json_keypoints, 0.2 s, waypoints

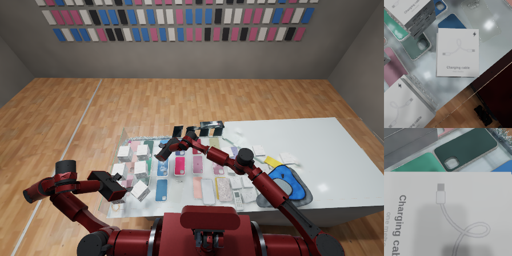R 539 283 59, 33 61 -72, 88 -48 0, 92. L 251 399 207, 42 -29 -86, -57 -82 0, 91. Camera -65 34 1017, 65 3 -76, 3 -100 -2
{"right": {"points": [499.0, 209.8, 145.4, 490.1, 310.0, 59.2, 588.3, 256.2, 59.2]}, "left": {"points": [201.2, 434.1, 310.4, 219.6, 353.6, 207.0, 283.1, 445.2, 207.1]}}

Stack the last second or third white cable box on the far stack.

{"right": {"points": [499.5, 209.6, 157.1, 490.4, 309.7, 70.9, 588.5, 256.2, 70.9]}, "left": {"points": [201.2, 434.0, 310.5, 219.5, 353.6, 207.0, 283.1, 445.2, 207.2]}}
